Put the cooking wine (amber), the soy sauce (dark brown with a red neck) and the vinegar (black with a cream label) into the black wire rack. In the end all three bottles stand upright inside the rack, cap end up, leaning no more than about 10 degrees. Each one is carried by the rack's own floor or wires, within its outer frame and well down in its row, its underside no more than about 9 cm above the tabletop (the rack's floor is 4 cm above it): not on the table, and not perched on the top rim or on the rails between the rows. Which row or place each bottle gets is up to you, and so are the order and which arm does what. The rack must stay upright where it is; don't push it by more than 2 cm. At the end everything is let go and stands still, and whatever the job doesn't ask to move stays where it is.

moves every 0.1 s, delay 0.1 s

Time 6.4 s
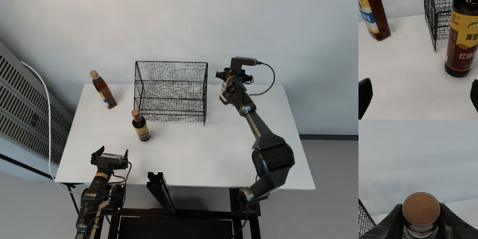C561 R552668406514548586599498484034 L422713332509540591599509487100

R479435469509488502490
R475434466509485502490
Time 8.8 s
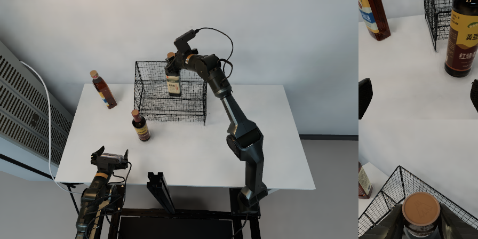C561 R486650406444551566576498565034 L422713332509540591599509487100

R503480506511500508490
R502485501511500509490
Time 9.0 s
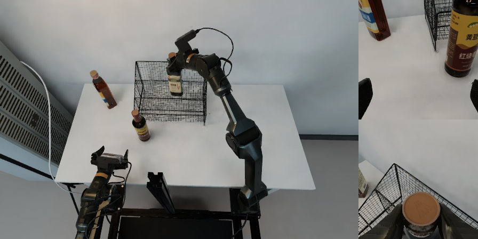C561 R487653408444551565575498566033 L422713332509540591599509487100

R502492498512501509490
R503492497512502510490
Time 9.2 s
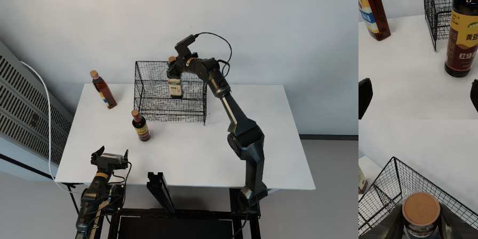C561 R487661407444553564575499566033 L422713332509540591599509487100

R503476499513502510490
R503475500514502510490
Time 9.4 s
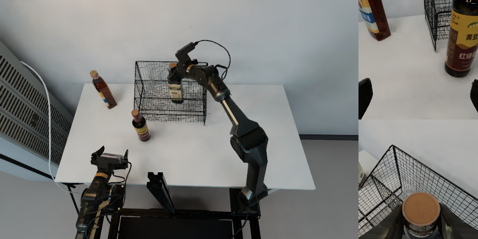C561 R487669406445554564575499566033 L422713332509540591599509487100

R503479500514502510490
R503475500514503510490
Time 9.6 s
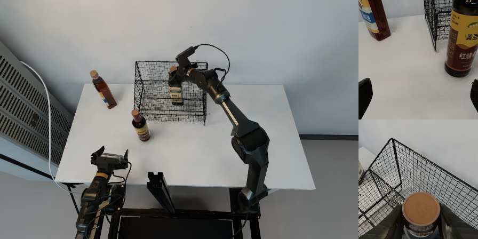C561 R487672406444553564575498567033 L422713332509540591599509487100

R503475502513503510490
R503474502512503509490
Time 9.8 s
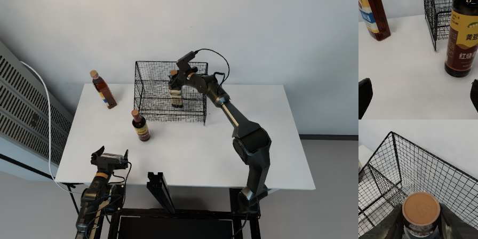C561 R487677405444553564575499567033 L422713332509540591599509487100

R503470503513503509490
R503474504511503508490
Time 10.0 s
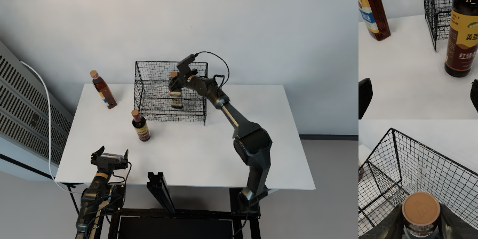C561 R487678405443550565575498567033 L422713332509540591599509487100

R502479504509503507490
R502484504507503505490
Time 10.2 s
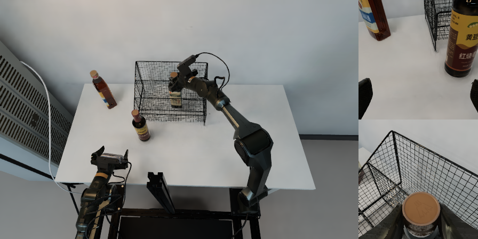C561 R487678405442548566575498566033 L422713332509540591599509487100

R503484504506503504490
R502488503504502503490
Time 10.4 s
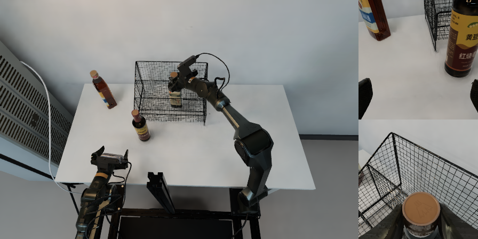C561 R487678405442547567575498566033 L422713332509540591599509487100

R502491503504502503490
R502493503503502502490
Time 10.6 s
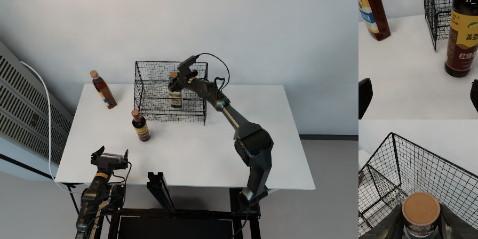C561 R487678405442547567575498566033 L422713332509540591599509487100

R502496503503502502490
R502498502502501502490
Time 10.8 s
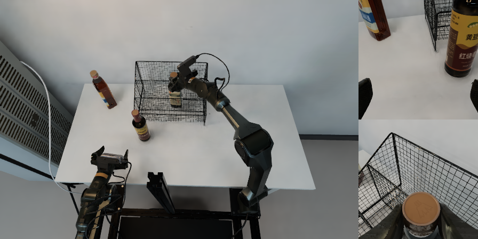C561 R487678405442547567575498566033 L422713332509540591599509487100

R502499502
R503500502501502501532
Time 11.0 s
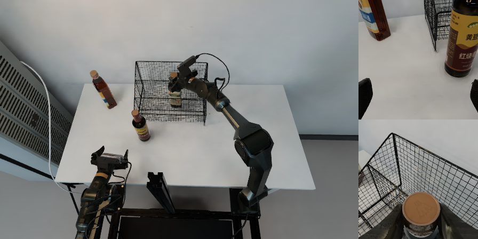C561 R487678405442546567574497567033 L422713332509540591599509487100

R504501501500502501532
R504501501500502502522
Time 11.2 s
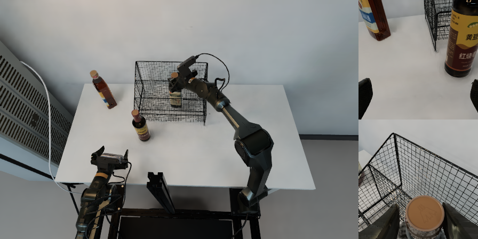C561 R487678405442547567575498566061 L422713332509540591599509487100

R503500501
R503498502
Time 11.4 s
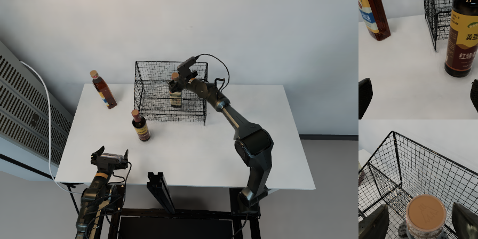C561 R487679405442547566574498567064 L422713332509540591599509487100

R503496502
R503496503502502501500
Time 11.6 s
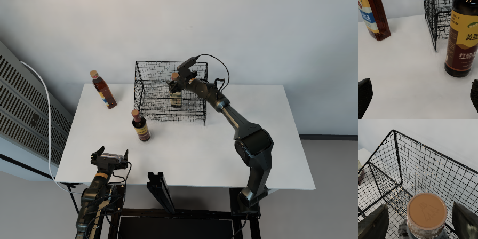C561 R487679405442547566574498567064 L422713332509540591599509487100

R503496502502502501500
R503496503501502502500
R503496502501502502500
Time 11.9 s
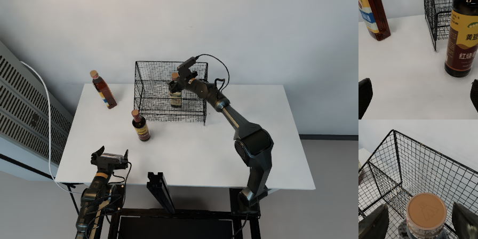C561 R487679405442547566574498567064 L422713332509540591599509487100

R503496502501502502500
R503496502
R503496502
R503496502
R503496502
R503496502
R503496502
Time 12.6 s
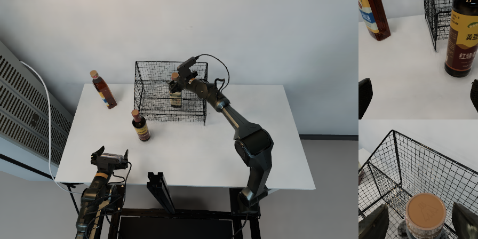C561 R487679405442547567575498567064 L422713332509540591599509487100

R503497502
R508493494 L499492502498499501465
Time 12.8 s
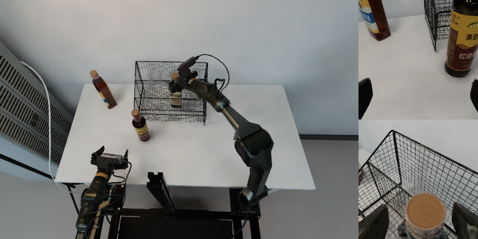C561 R487679405442547567575498567064 L422713332509540591599509487100

R513490486 L498484504497498501465
R513488476498502500500 L498472511494498501480
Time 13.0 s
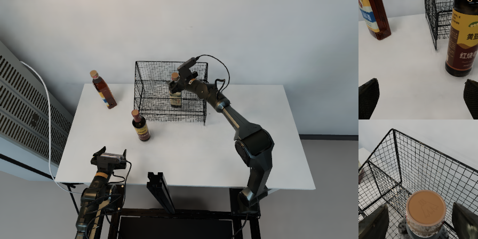C561 R488679403442548566575498567064 L422712333507542591599510488069

R511487469497502500500 L498463517492498501500
R509491470496503499500 L498465518493498501500
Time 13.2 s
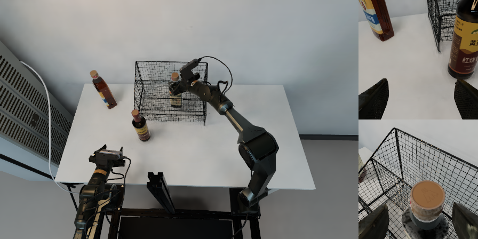C561 R490676399443548567576499565064 L421706335505546589599510489066

R502497470495502498500 L496468522493498501500
R497500472494501498500 L494471526492499500500
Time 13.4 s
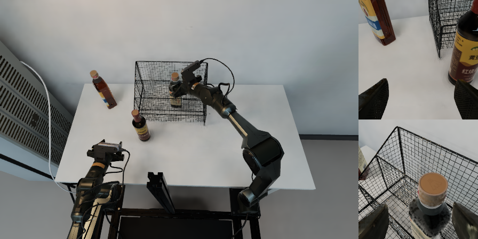C561 R491676394444551566576500565064 L421700338504549587599510490066

R495501472494501498500 L493470530492501500500
R491501472495501498500 L493471533493504499500
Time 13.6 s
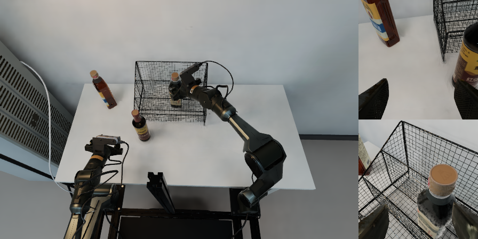C561 R489676389445554564577501564064 L419696343501554584599511492066

R488502472496501497500 L494473536495506497500
R486502471496501497500 L495473538496507497500
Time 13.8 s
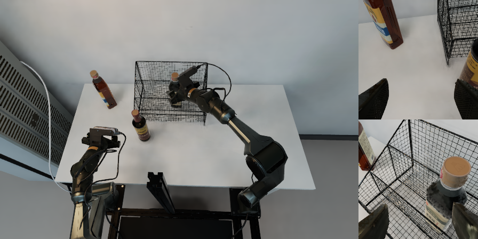C561 R487676385446556563577502564064 L417692348503557582599510490066

R491501480498501498500 L498482526498505497500
R488502480498501499500 L496485526499505497500
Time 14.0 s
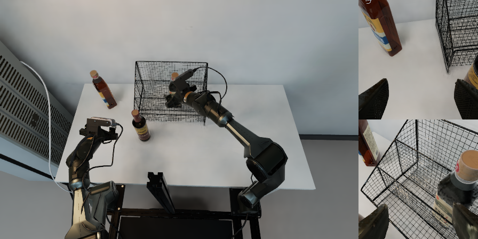C561 R484677380448559562577502564064 L416688354506558581599509487066

R484503477498501499500 L493486531499506496500
R479504471498501498500 L490482537499507496500
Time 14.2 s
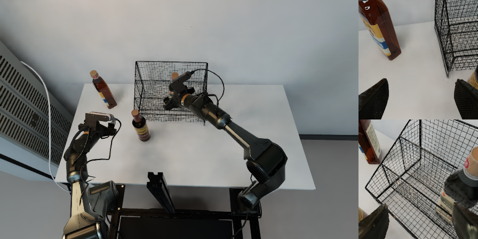C561 R482677377448560562577502563064 L415687358509559580598507484066

R485503479 L494486527500506497500
R485505480 L492487527501506496500
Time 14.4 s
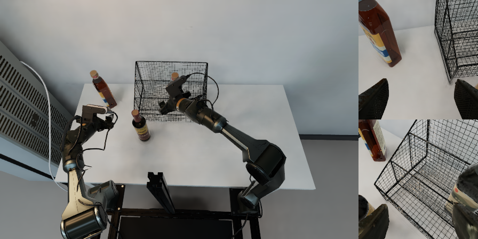C561 R478678372449561561577501563064 L413684364512560579598505481066

R482507479499501499500 L489489531501507495500
R477510475498502498500 L486484537503508495500
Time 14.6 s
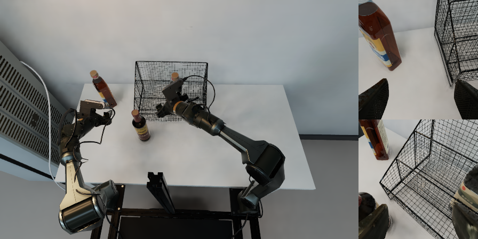C561 R475678370449561561578501563064 L411683368515560579598503478066

R483509482498502498500 L492488527503506496500
R483509484 L490489526504507496500
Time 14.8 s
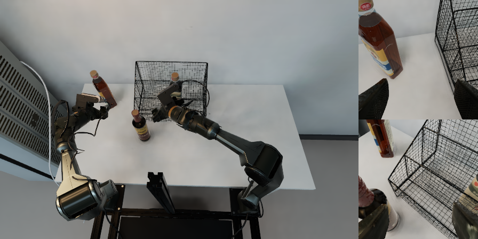C561 R471681365451563560578501562064 L408682374519559579597502475066

R480508482501503500500 L487489530505508496500
R475509479502503500500 L483488536506509495500
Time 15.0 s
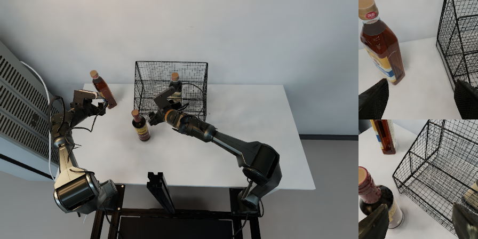C561 R469682363452563561579500562064 L405681378522557579596500473066

R481506485 L490490526505507496500
R482506486502503501500 L488491525506507496500
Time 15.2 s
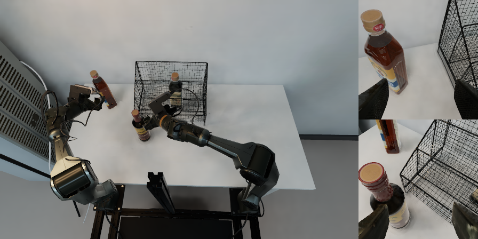C561 R464684359453562562579500561064 L402680383526555580595499469066

R481506484502503502500 L485491528508508495500
R478508482503504502500 L480490533509509495500
